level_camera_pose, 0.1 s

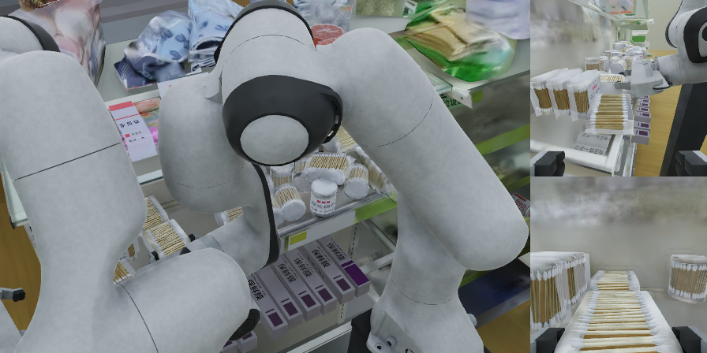R -190 773 705, -55 22 81, 83 -1 56, 76. L -413 726 515, 68 41 60, 66 0 -75, 77. Camera 805, 0 64 77, 100 0 0
R452693426445522581583499556076 L397681379568541560566500425077

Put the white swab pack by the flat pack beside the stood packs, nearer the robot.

R451693426446521581583500556078 L397682379568541560566500425078
